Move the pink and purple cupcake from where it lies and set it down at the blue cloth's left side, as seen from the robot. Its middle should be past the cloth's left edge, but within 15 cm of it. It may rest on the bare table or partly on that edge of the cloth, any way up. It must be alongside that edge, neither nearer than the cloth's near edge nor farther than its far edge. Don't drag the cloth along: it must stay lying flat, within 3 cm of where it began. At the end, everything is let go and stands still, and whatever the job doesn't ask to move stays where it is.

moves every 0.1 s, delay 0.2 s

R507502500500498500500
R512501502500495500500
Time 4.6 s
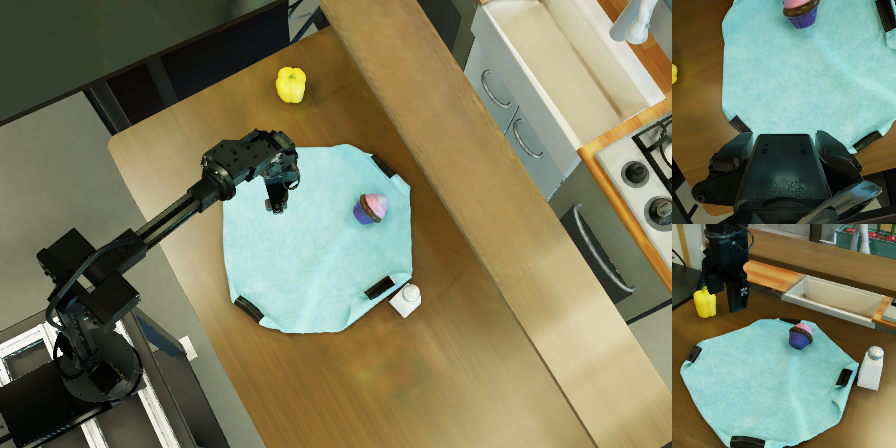C574 R478794345501600504485496599056

R527506503499493500500
R542511502499493500500
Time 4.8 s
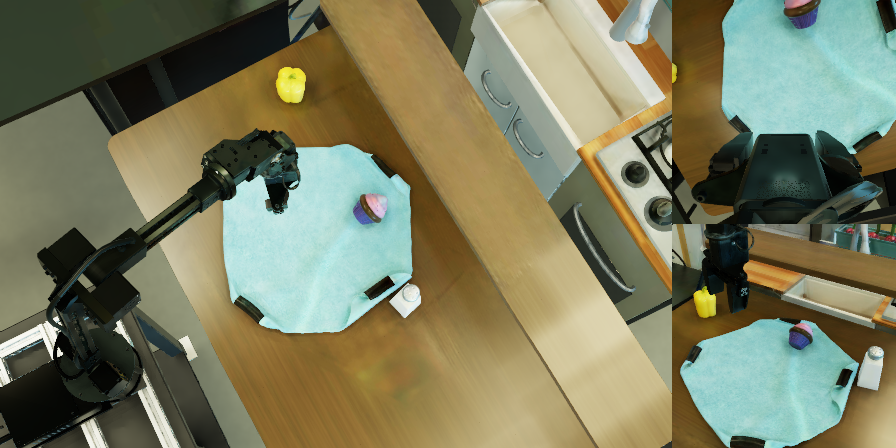C574 R479794346501600504483496598056

R555517499499493501500
R561522496498493502500
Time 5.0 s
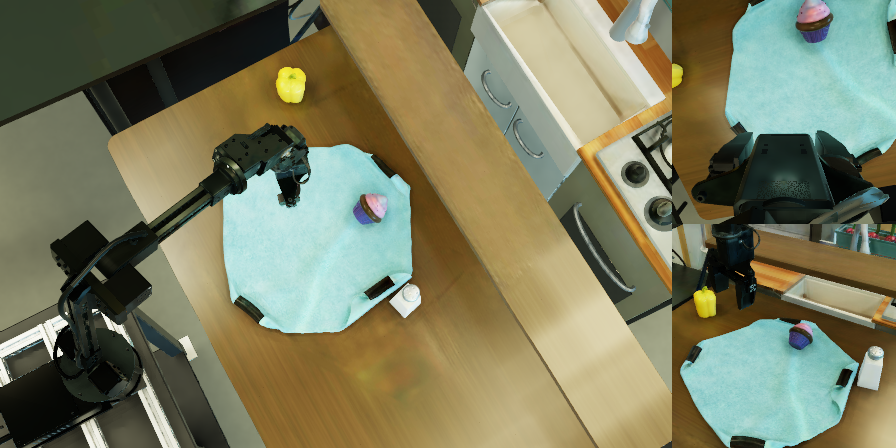C574 R484796348502600505476496597056

R555528496497493501500
R547533496497493501500
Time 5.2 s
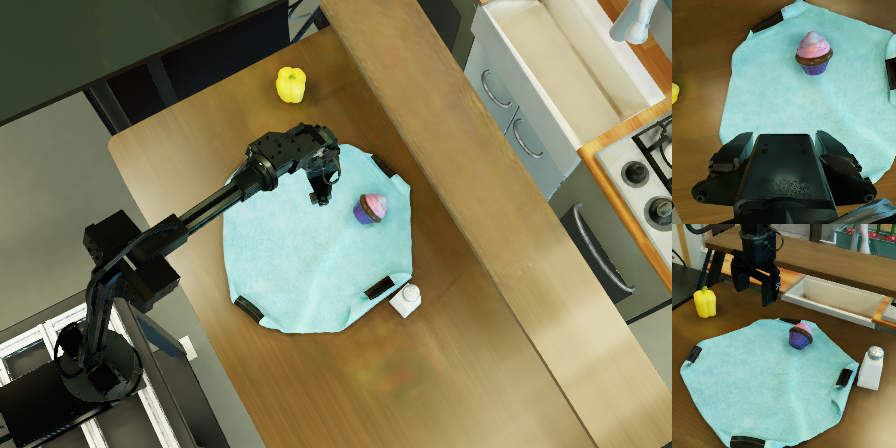C574 R495799349502600504469496595056

R530533496497492502500
R518532495497492502500
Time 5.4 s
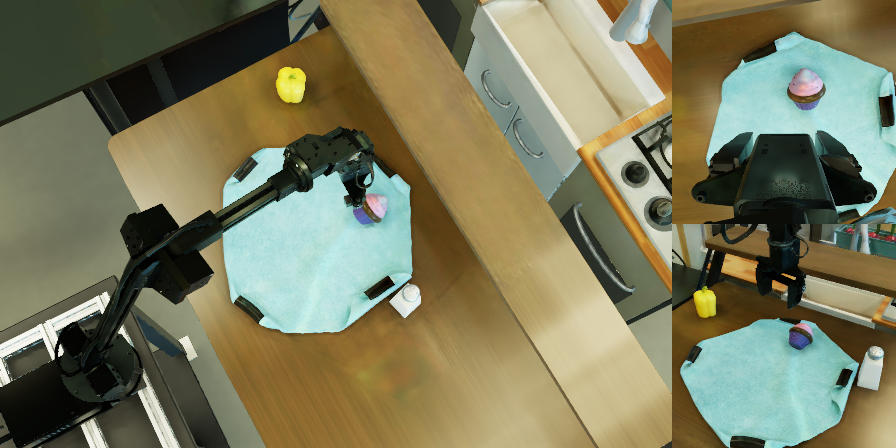C574 R505805350502600504464497593056

R509521494498494501500
R505513495499495500500
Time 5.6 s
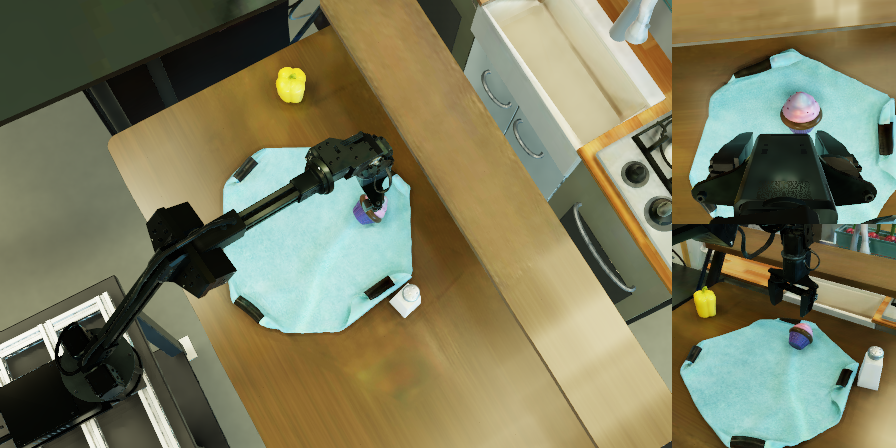C574 R510812350500600502458498591056

R505504496500497498500
R504499497
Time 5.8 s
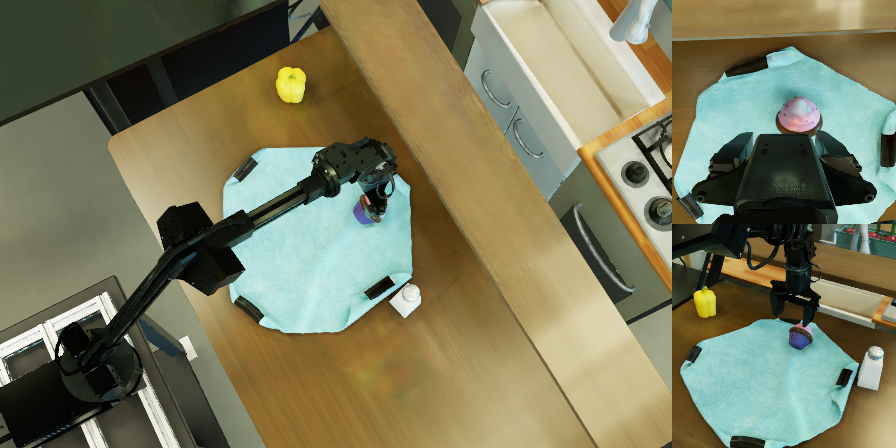C574 R510816349498600500454499589056

R504497497
R504497497
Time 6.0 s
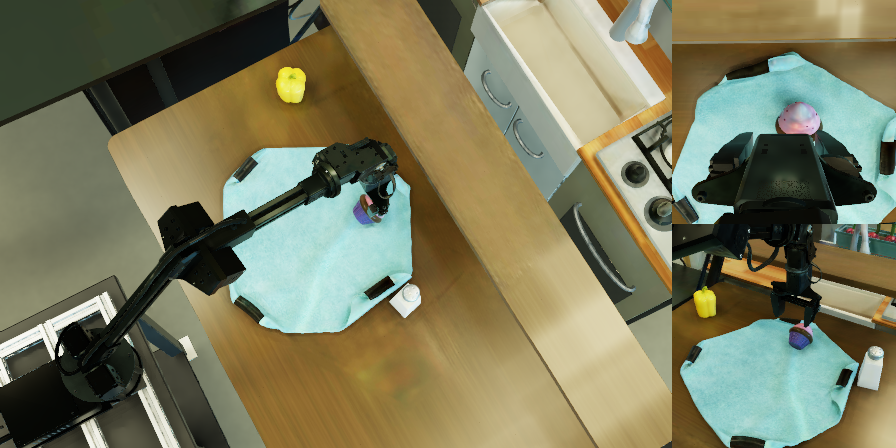C574 R511816350500600501453499588056

R504497497
R504497497
R502498497
R502498498
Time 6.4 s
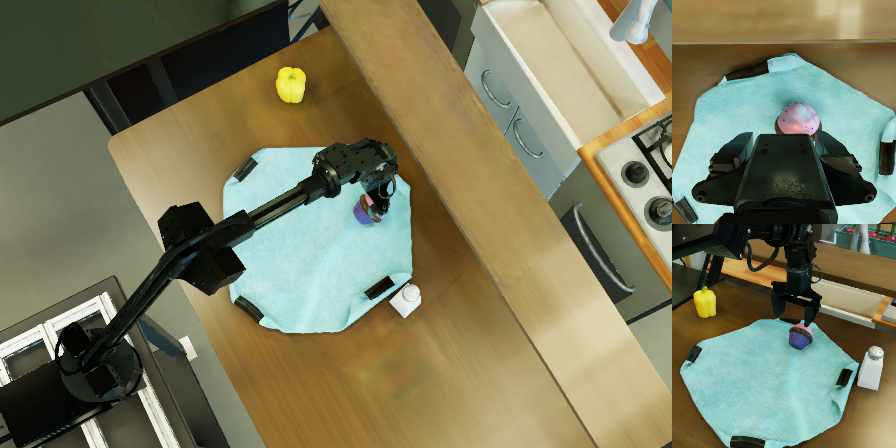C574 R511816349500600501452499588056

R501498499
R500500499
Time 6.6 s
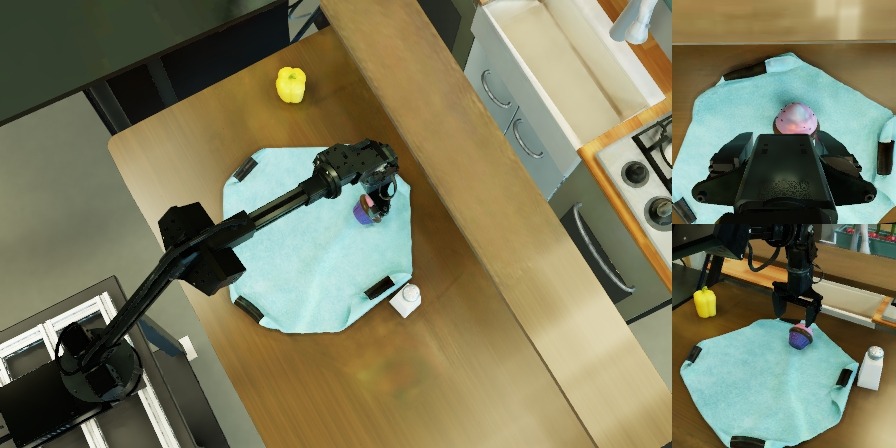C574 R512816349500600501453499588056

hold
hold
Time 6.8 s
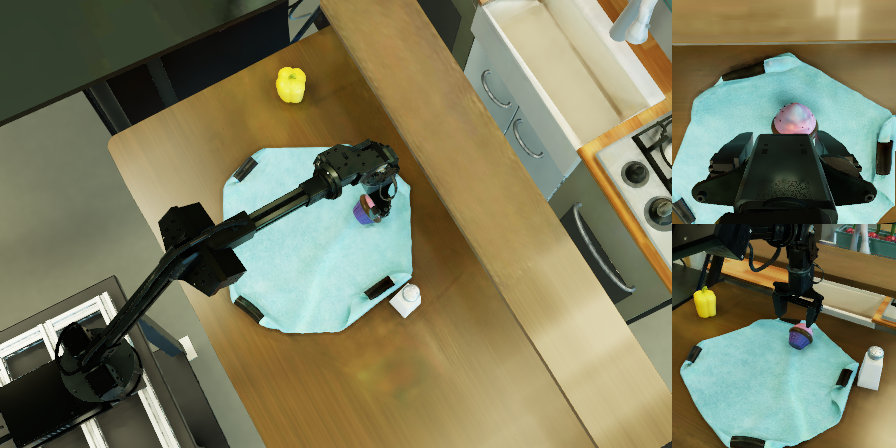C574 R512816349500600501453499588056

R503506497
R506513493
R505516494
R501519497
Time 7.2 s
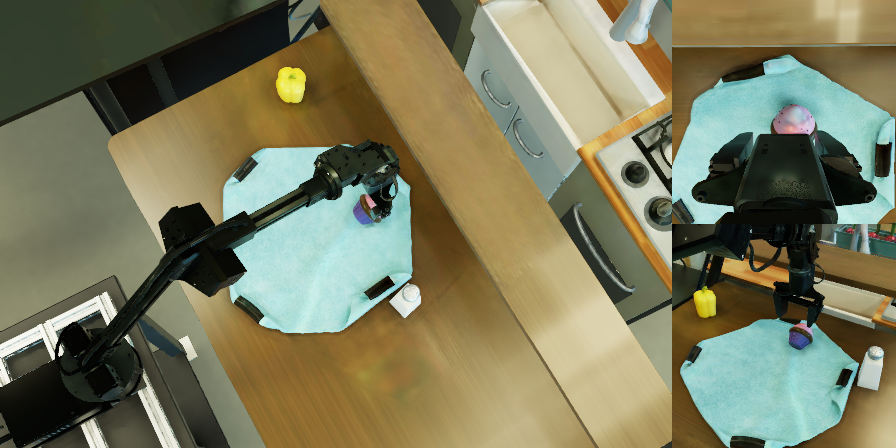C574 R513817349501600501452499588056

R499517499
R498514500
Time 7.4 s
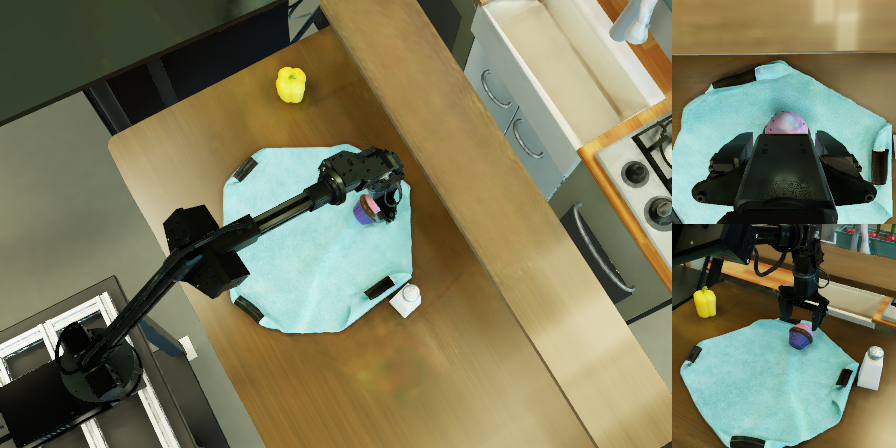C574 R514819347502600502453499588056

R498509500
R498508500
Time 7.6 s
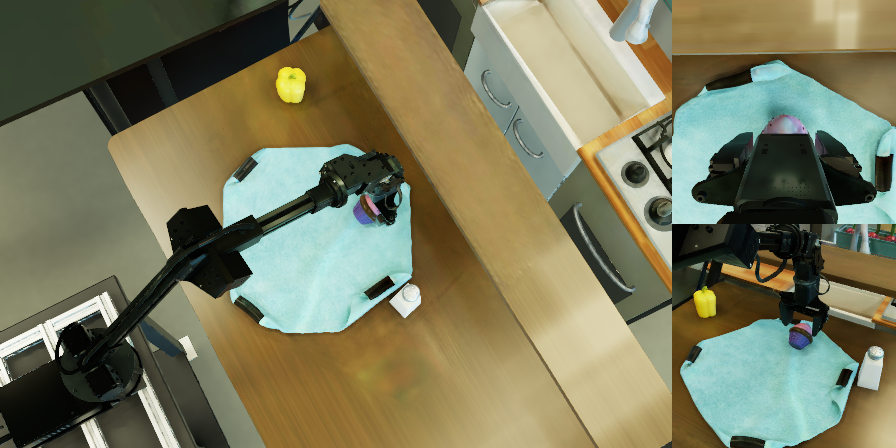C574 R514822347502600502453499588056

R498509501
R498511501
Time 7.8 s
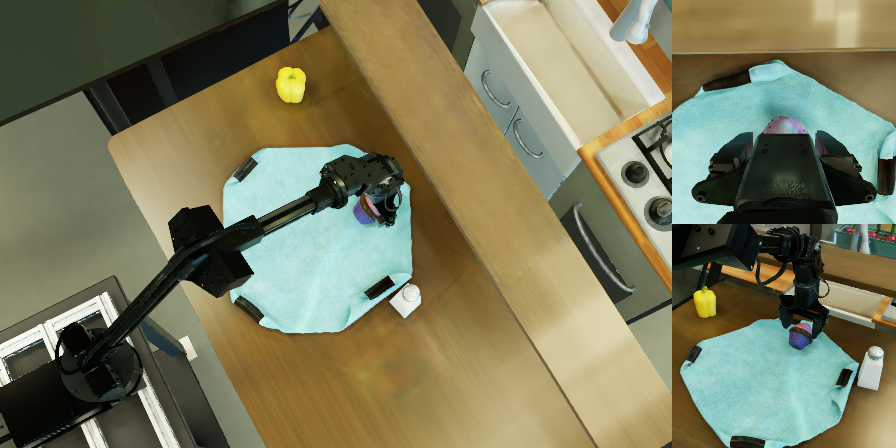C574 R514823347502600502453500588056

R498512500
R498510500
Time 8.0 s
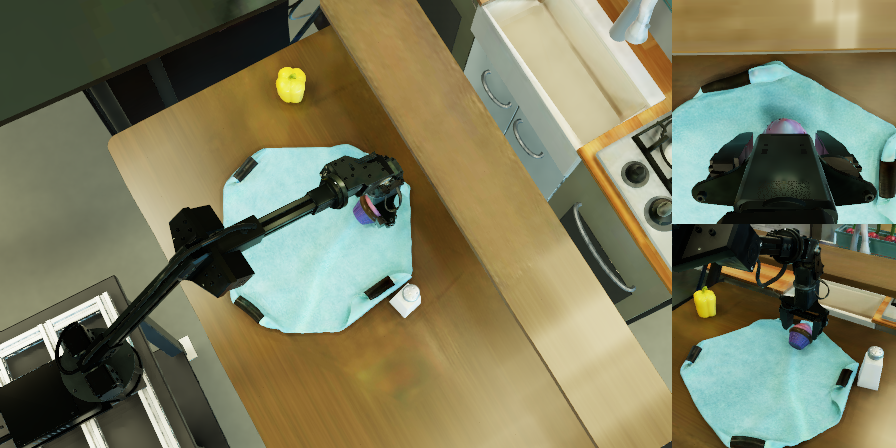C574 R515824347502600502453500588056

R498506500500500501474
R498504500500500501474
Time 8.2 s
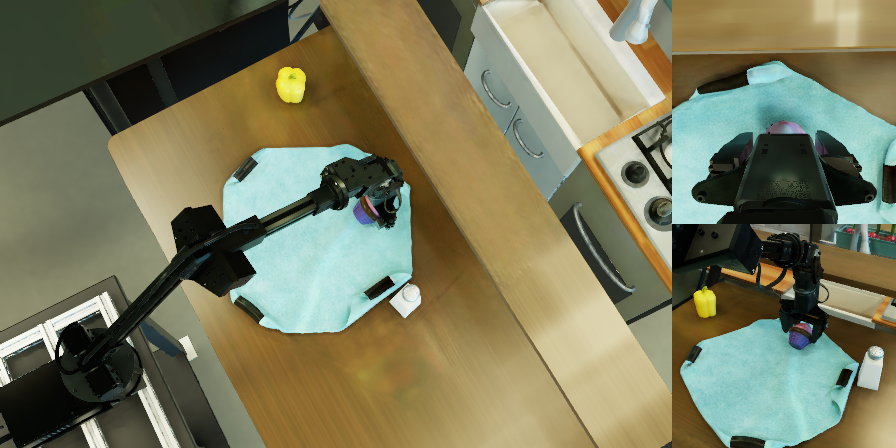C574 R514826347502600502453500588056

R498503500500500501482
R498503500500500501482
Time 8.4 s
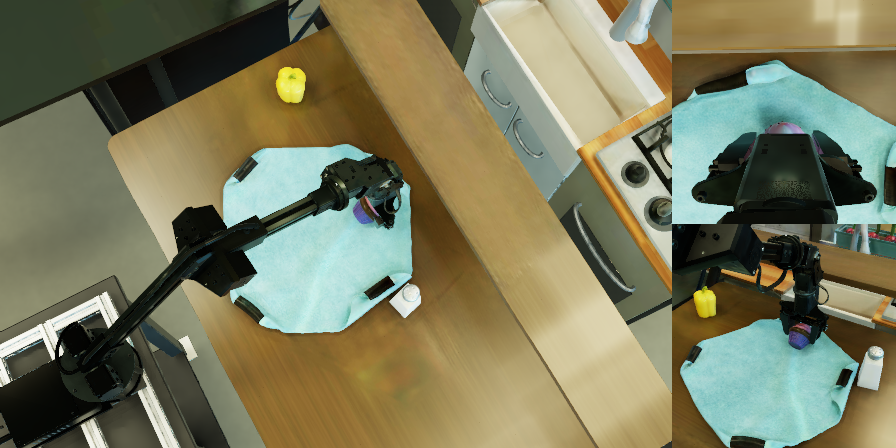C574 R514826347502600502453500588050

R498503500500500501482
R498503500
R498502501
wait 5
R500495500
R500489500
R500475500
R500462500
R499446503
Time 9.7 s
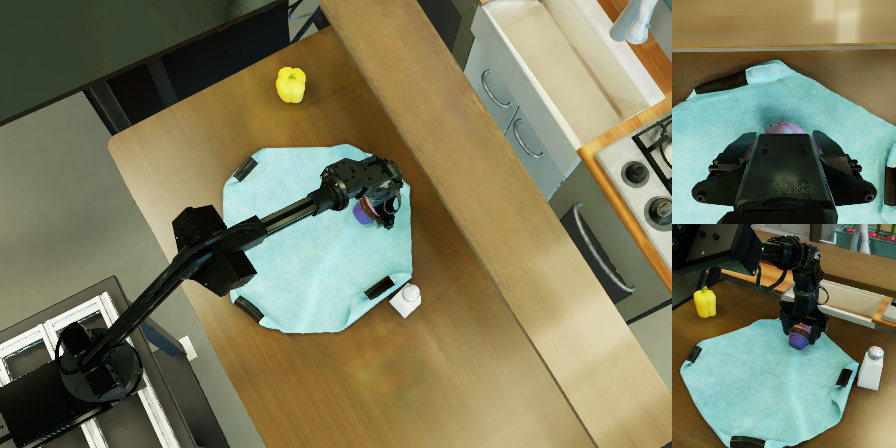C574 R514826347501600501453500588050

R497434504
R484438518501500497490
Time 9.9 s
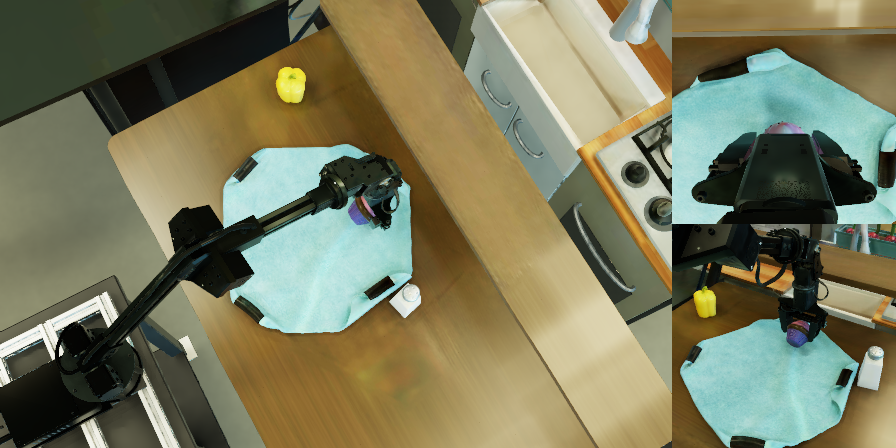C574 R512821346498600499453500588050

R468449531
R454469541
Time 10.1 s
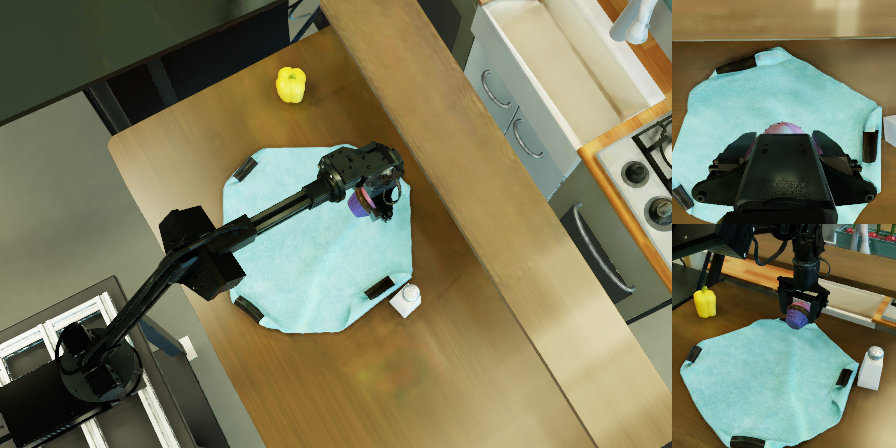C574 R512810346498600499454500589050

R441484553501495499490
R434491559501493499490
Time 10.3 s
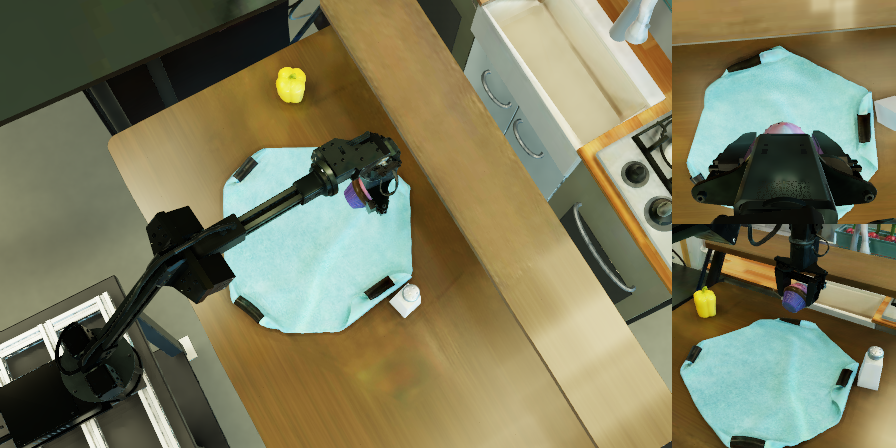C574 R509802348499600500459499591049

R434495556500494499490
R436496555501495498490
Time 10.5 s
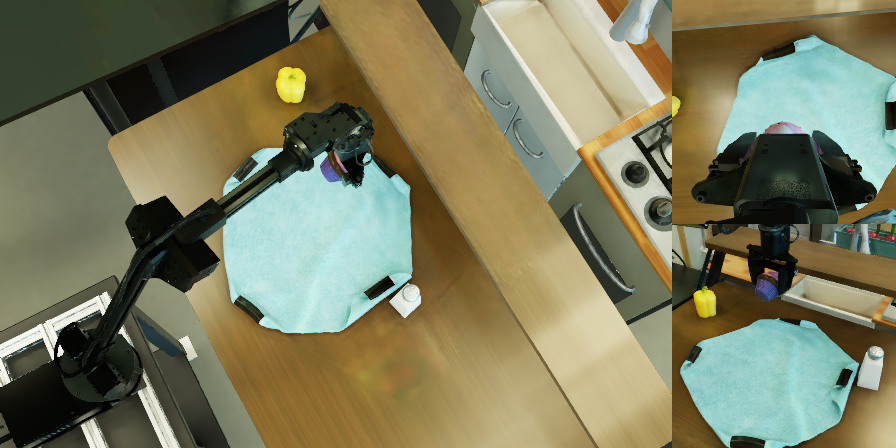C574 R499800357499600500458500591049

R436498554501494498490
R445514545501494499490
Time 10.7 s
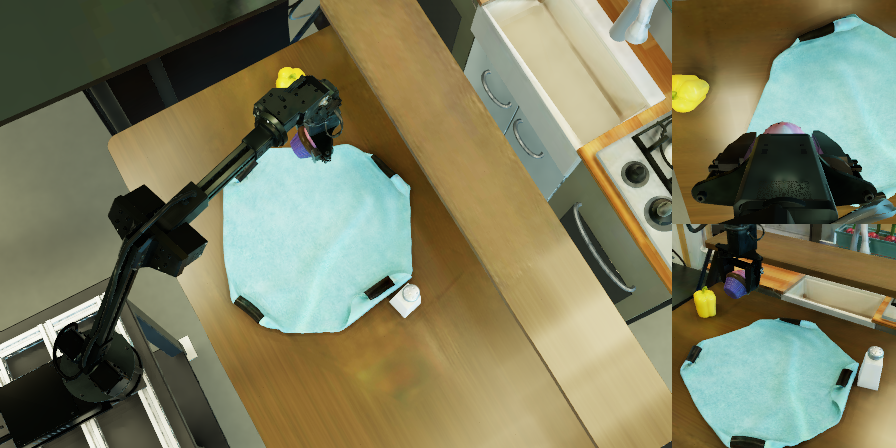C574 R489800366498600499459500591049

R453530536501495499490
R469540523500496499490
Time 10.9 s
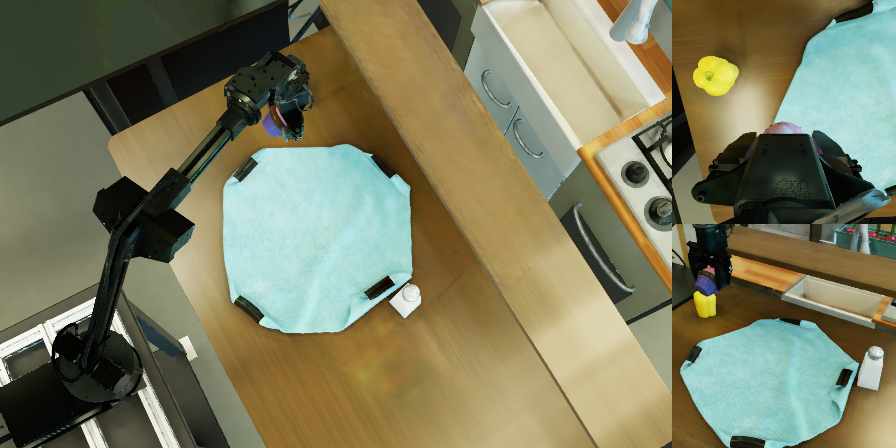C574 R479801374499600500458500591049

R480542513500496500490
R486539507500497500490
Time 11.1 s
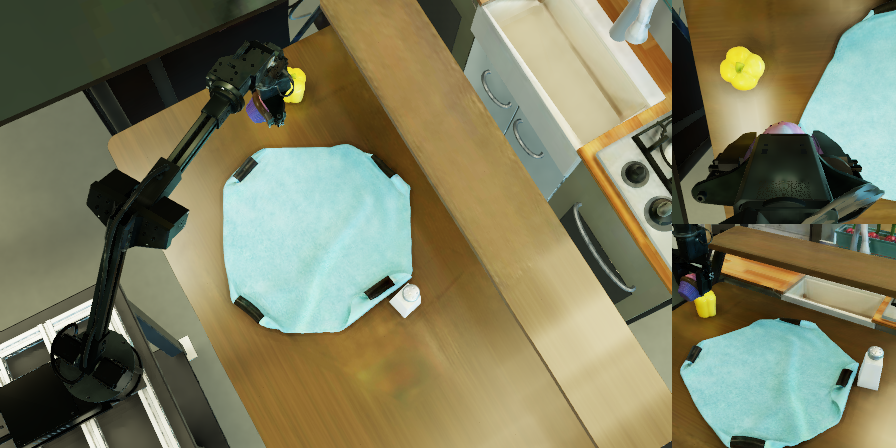C574 R473809381500600502456499590049

R489533505
R489525506
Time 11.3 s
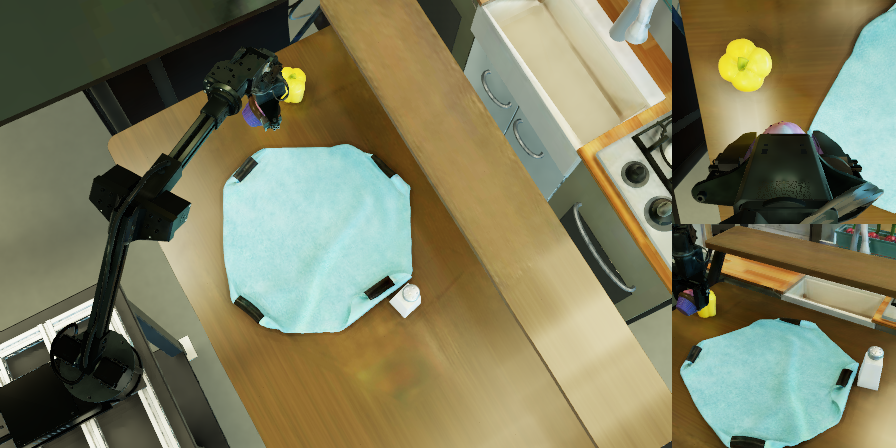C574 R473815382500600502456499590049

R490520506
R490513507
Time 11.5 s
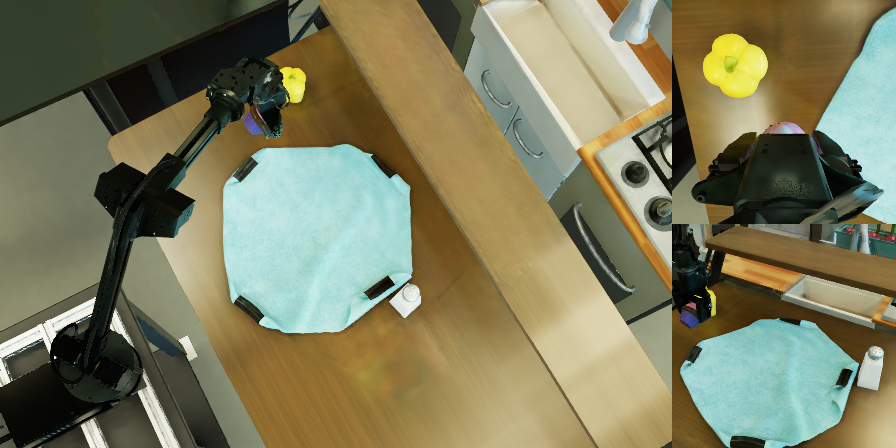C574 R473822381500600501456499590049

R490508507
R490503507
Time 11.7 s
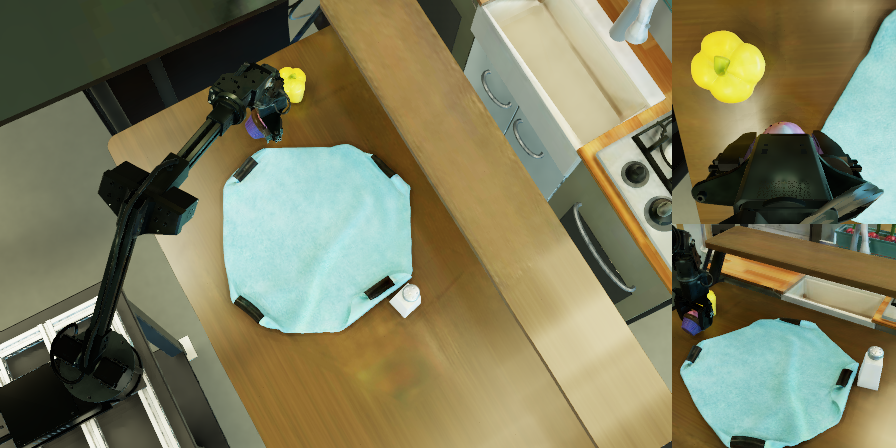C574 R473826381500600501456499590049

R490500507
R490500507
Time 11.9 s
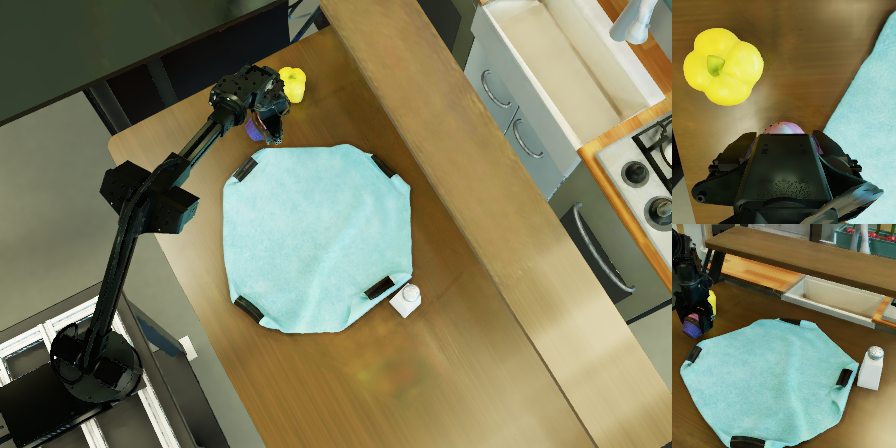C574 R473827382501600501456499590049

R490500507
R490499506
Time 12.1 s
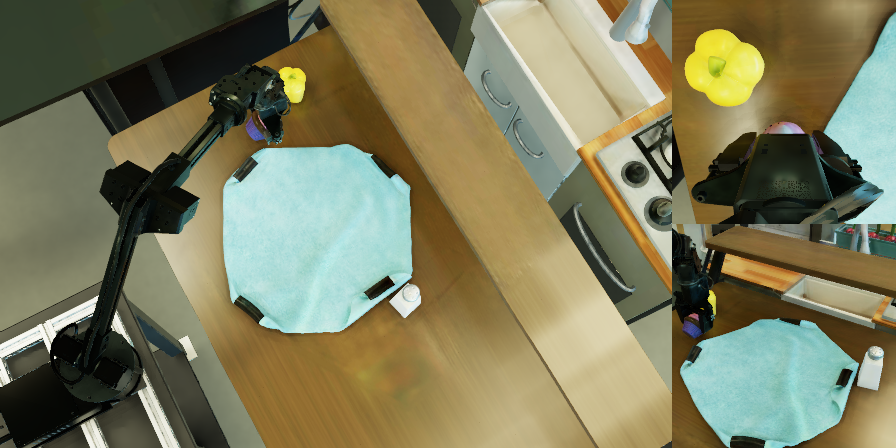C574 R473827382501600501456499590049

R490499506
R491500506
R492500504
R495499503
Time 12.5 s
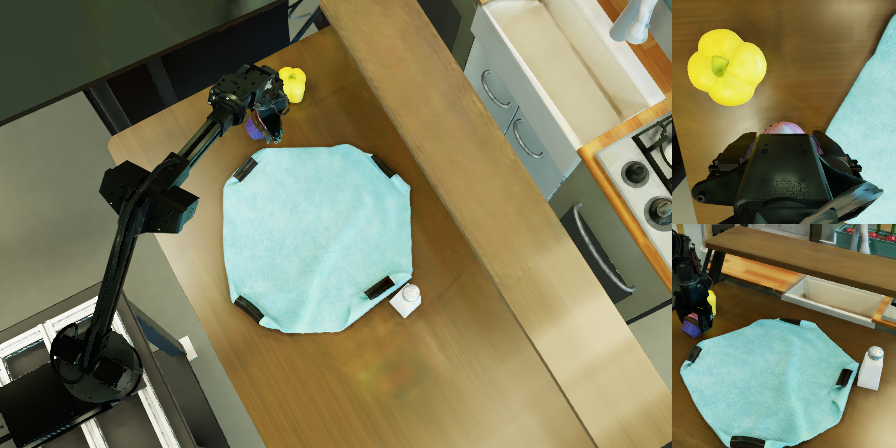C574 R472827382501600502456499590049

R498500501
hold
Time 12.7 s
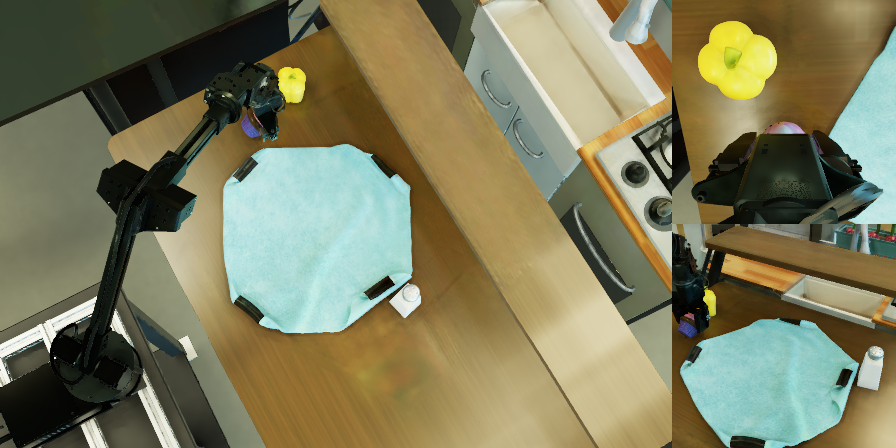C574 R471827383501600502454499589049

hold
R500500500499500500514
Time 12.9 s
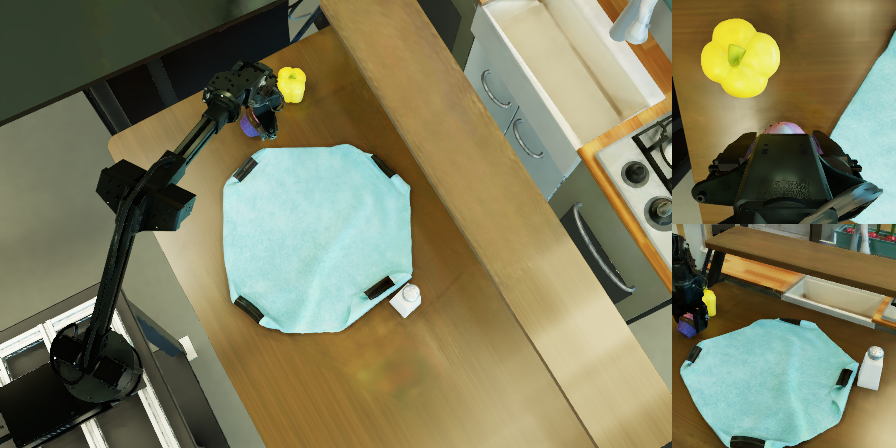C574 R470827383501600502454499589049

R500500500499500500507
R500499500500500500505
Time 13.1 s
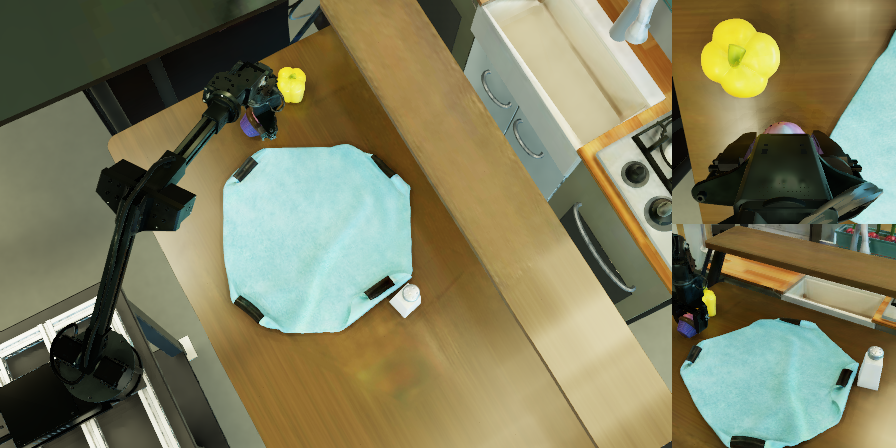C574 R470827383501600502454499589050

hold
R501498500
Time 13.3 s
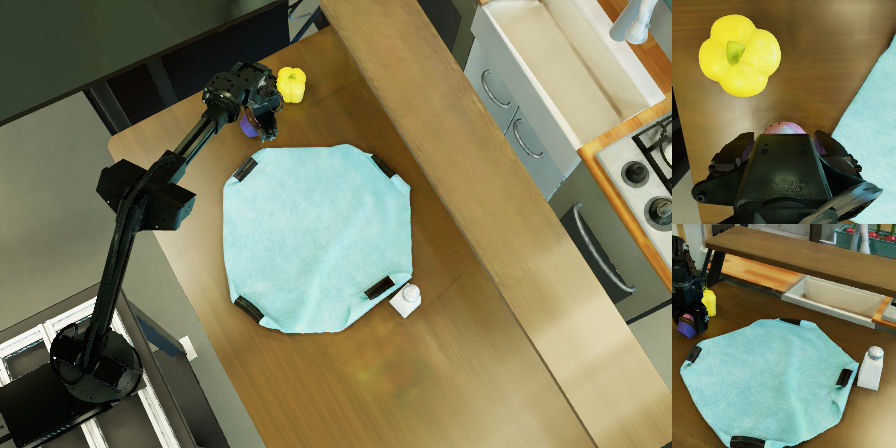C574 R470828383501600501454499589054

R501498500
R502494501
R502488503
R502477501
R501467500
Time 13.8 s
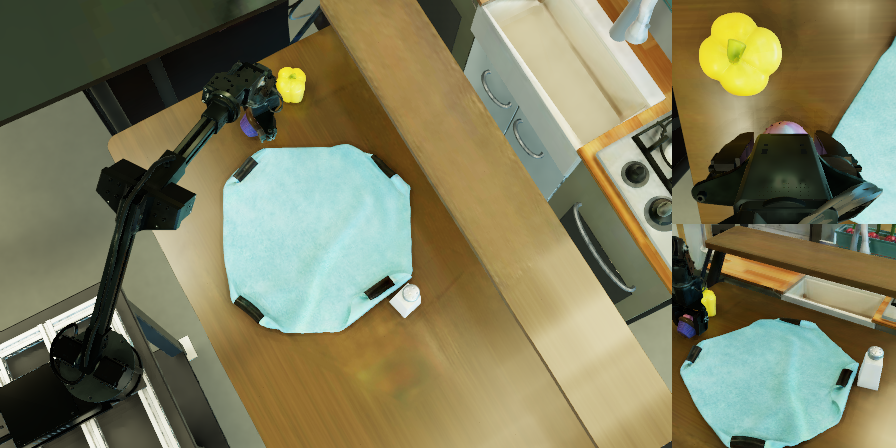C574 R470828383500600500454500589054

R502456501
R502450502
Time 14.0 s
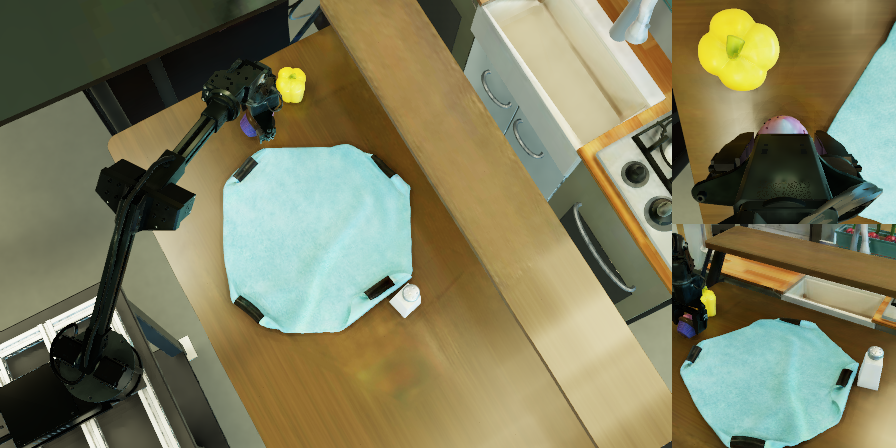C574 R469825382499600498454501589054

R502460501
R502472501
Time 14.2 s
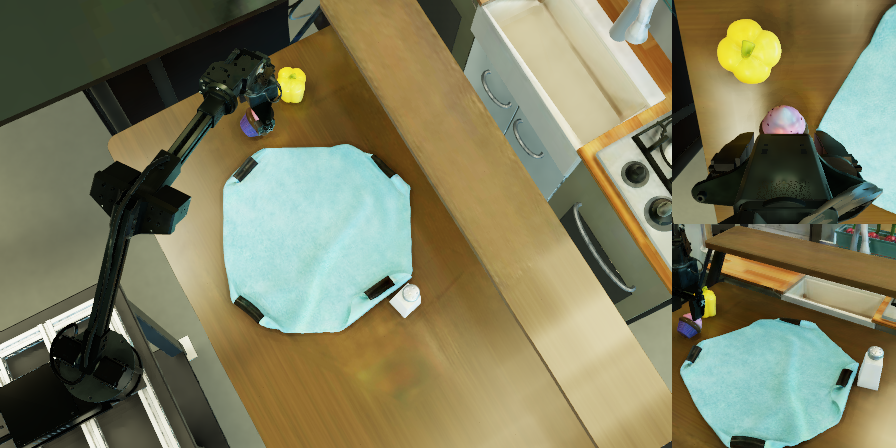C574 R469816383499600498454501589054

R502486500
R501494499
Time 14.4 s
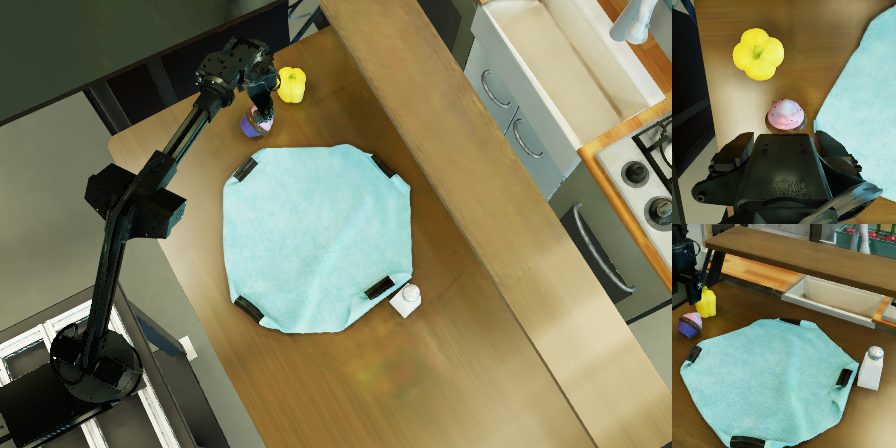C574 R469809383499600500454500589054

R501497498
R501497499
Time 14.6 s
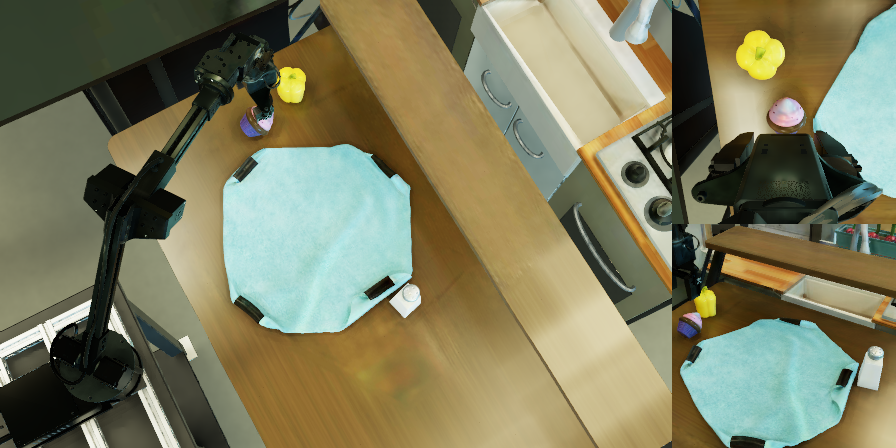C574 R470808383499600500454500589054

R501498499
R501498499
R501498499
hold
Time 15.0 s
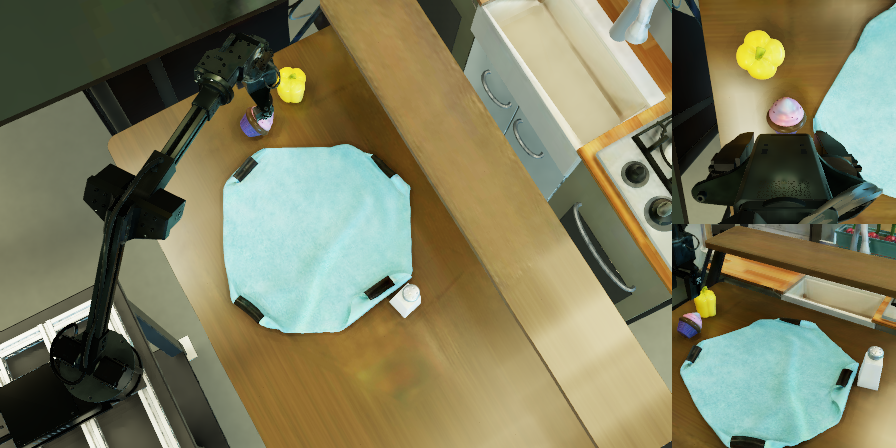C574 R469807383499600500454500589054

hold
hold
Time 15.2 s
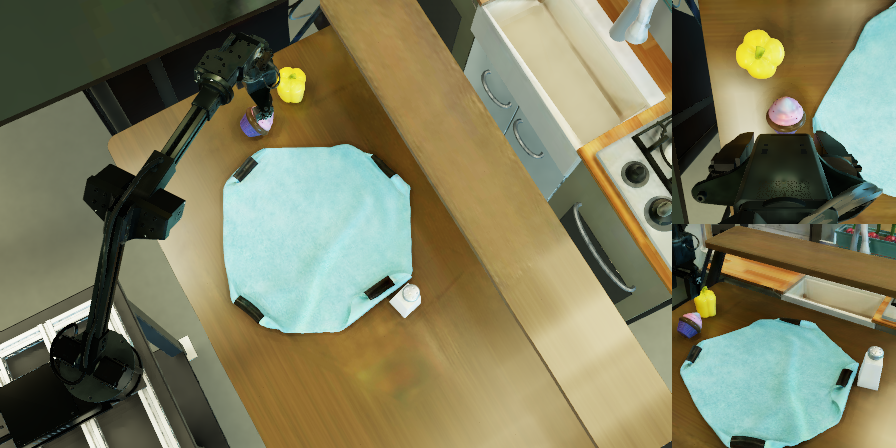C574 R469807383499600500454500589054

hold
hold
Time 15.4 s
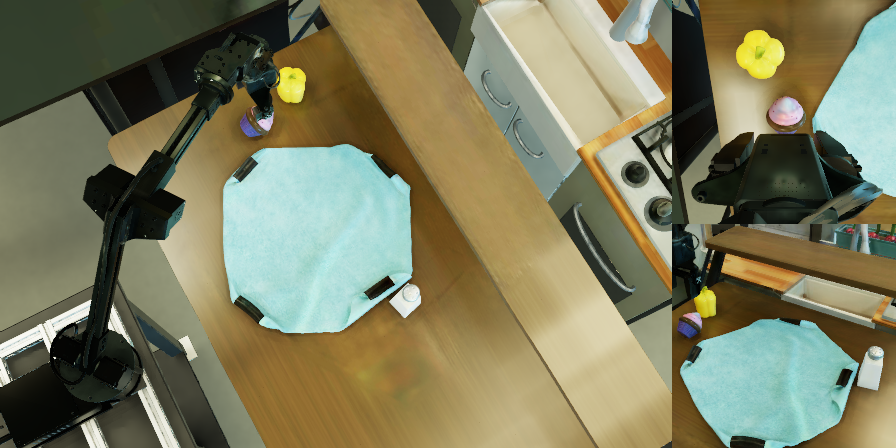C574 R469807383499600500454500589054

hold
hold
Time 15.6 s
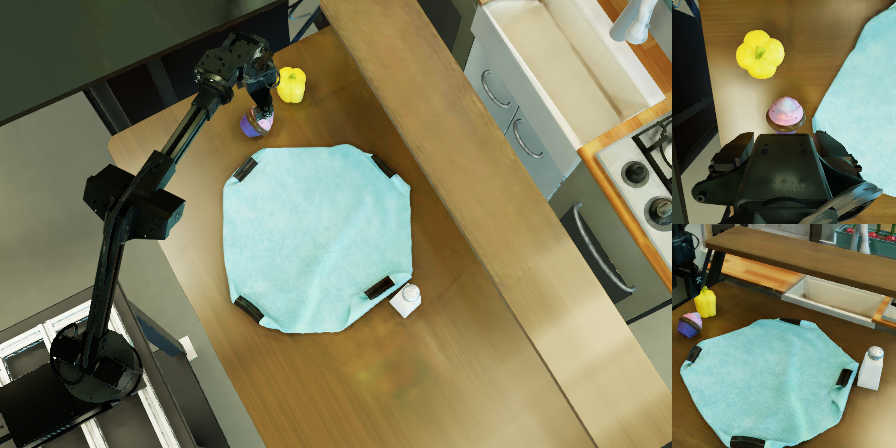C574 R469807383499600500454500589054

hold
hold
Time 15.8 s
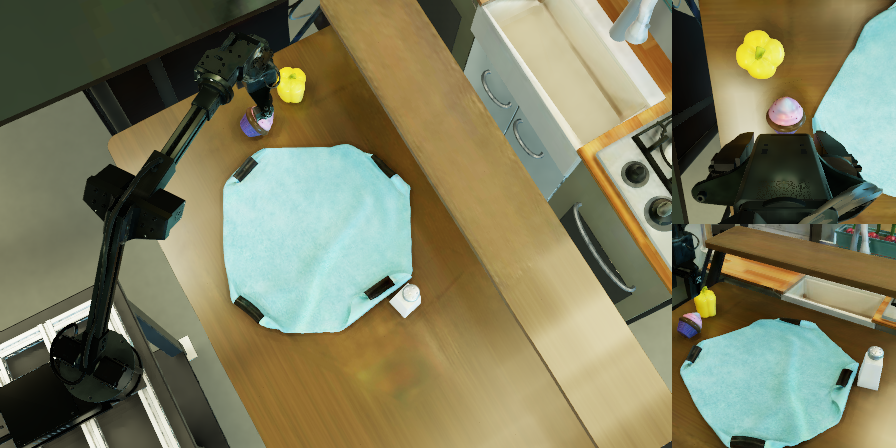C574 R469807383499600500454500589054

hold
hold
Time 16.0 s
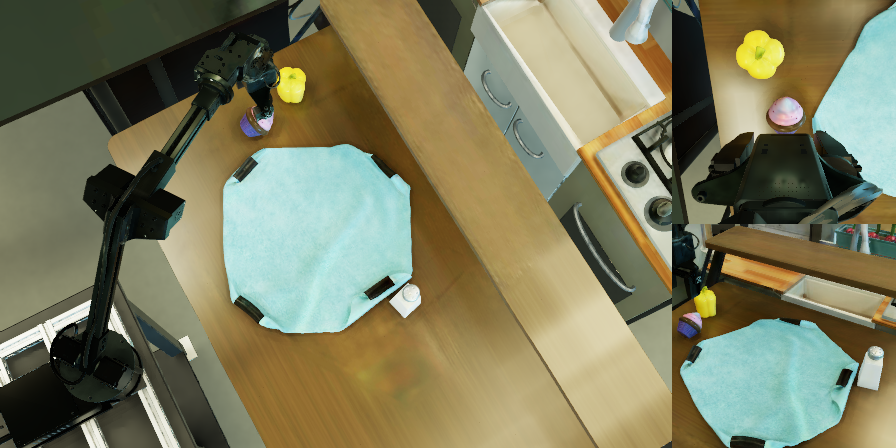C574 R469807383499600500454500589054

hold
hold
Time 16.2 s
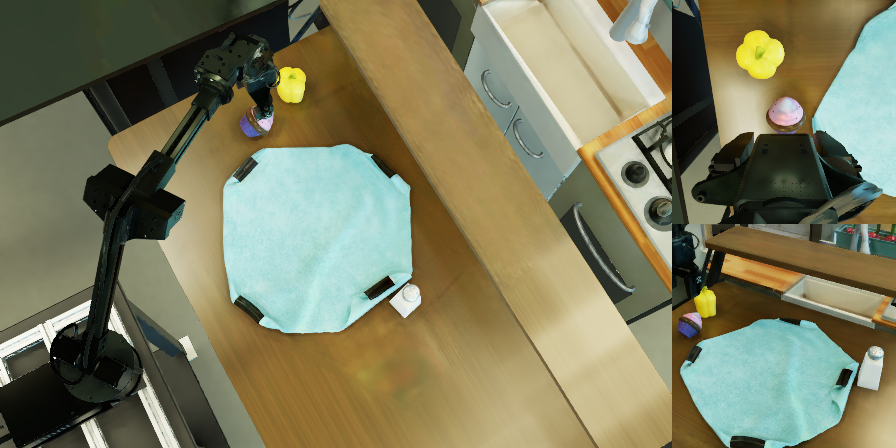C574 R469807383499600500454500589054

hold
hold
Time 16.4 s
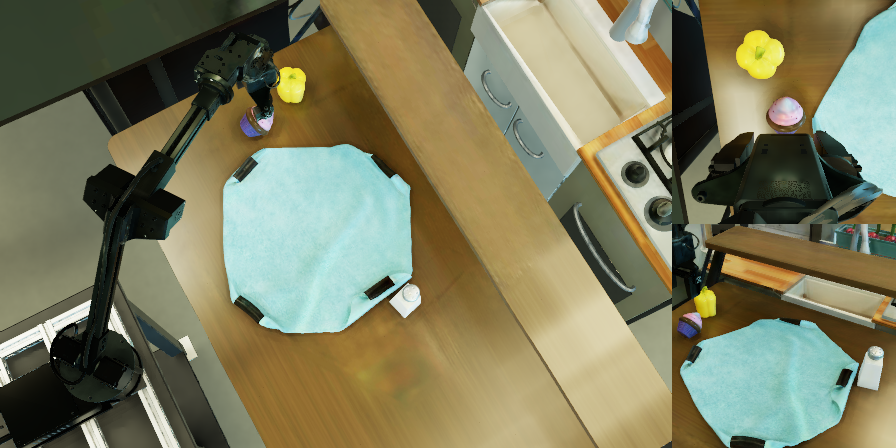C574 R469807383499600500454500589054

done
